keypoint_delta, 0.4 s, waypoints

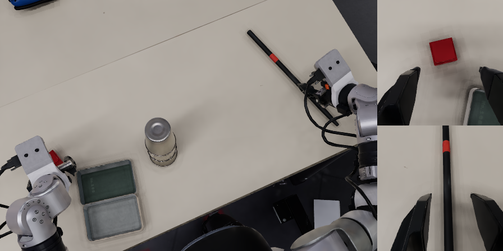R 258 888 370, -48 67 57, 78 2 63, 40. L -272 882 177, -25 83 50, 88 -1 47, 61. Camera 939, 0 96 29, 100 0 0

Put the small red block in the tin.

R501501500503499503497499497 L487542526484501493504499499
